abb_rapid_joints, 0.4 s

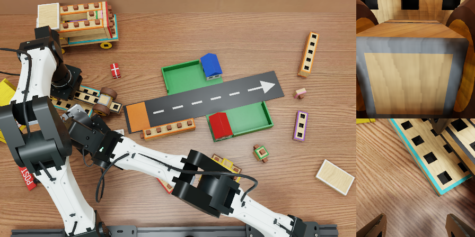R joints 66 146 117 -21 16 18, 313 307 46, 53 45 -72, 65 -76 1, 56. L joints 14 130 105 -65 -1 -57, 425 354 50, 1 1 -100, 94 -33 1, 31. Camera 31 40 899, 34 -1 -94, -2 -100 0
T_ROB_R: MoveAbsJ [65.6,145.8,117.4,-20.9,16.2,18.4], vmax, fine, tool0;
T_ROB_R: g_MoveTo 56.2;
T_ROB_L: MoveAbsJ [14.0,130.0,104.9,-64.6,-0.6,-56.9], vmax, fine, tool0;
T_ROB_L: g_MoveTo 31.3;

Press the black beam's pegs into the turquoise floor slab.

T_ROB_L: MoveAbsJ [13.9,129.5,102.6,-63.3,-0.6,-57.5], vmax, fine, tool0;
T_ROB_L: g_MoveTo 0.0;
